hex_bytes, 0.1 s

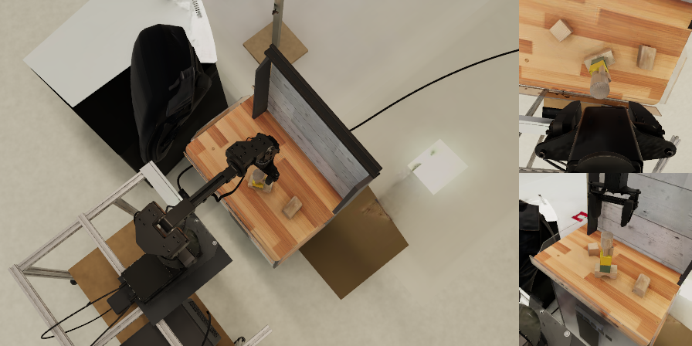R 0 1236 276, -4 99 -15, 78 -6 -63, 56. Camera 1432, 0 98 21, 100 0 0

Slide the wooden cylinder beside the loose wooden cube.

80F7EE869800800800000
